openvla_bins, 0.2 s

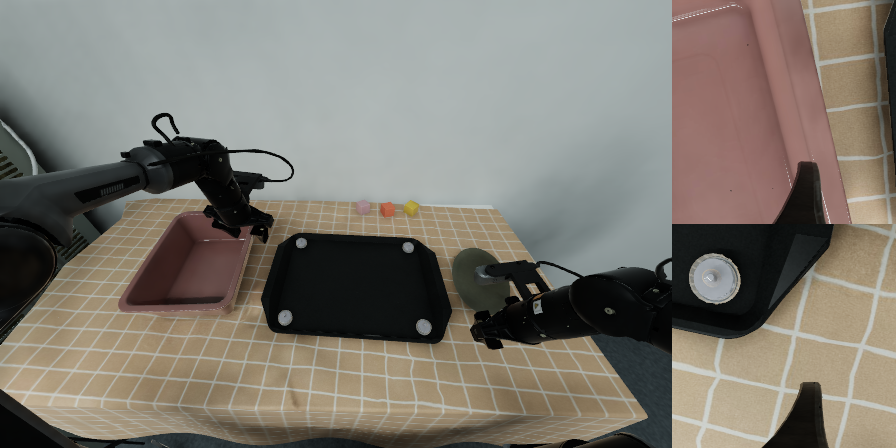R 285 190 439, -3 52 85, 99 -12 11, 64. L -196 23 559, 5 56 82, 98 15 -16, 64. Camera 534, 0 -73 -68

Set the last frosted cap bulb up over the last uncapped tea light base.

128 130 130 128 128 128 164 128 131 131 127 128 128 165
